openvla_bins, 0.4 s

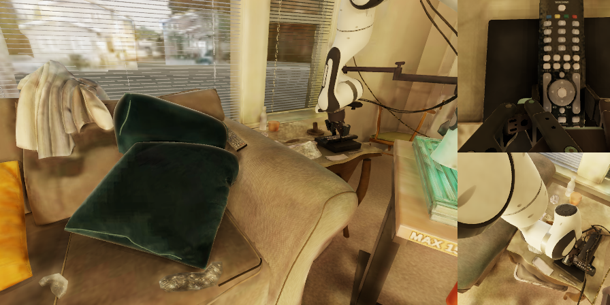R 562 -74 1147, 32 81 50, 36 38 -85, 49. Camera 462, 0 -91 -42

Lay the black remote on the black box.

130 129 130 128 128 128 26
